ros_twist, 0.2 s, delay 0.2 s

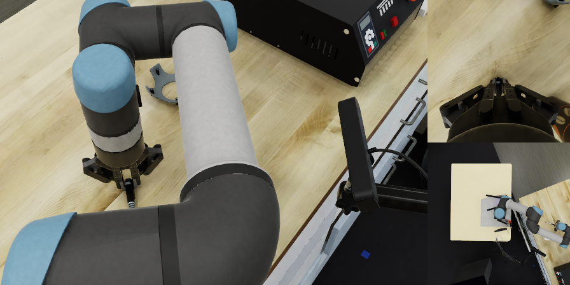R 644 -128 24, 10 -3 -99, -29 -96 0, 13. Camera 145 0 773, 52 -31 -79, -51 -86 1

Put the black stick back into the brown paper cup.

twist: {linear: {x: -0.009, y: -0.010, z: 0.113}, angular: {x: -0.03, y: -0.10, z: -0.04}}
gripper: {position: 0.000}
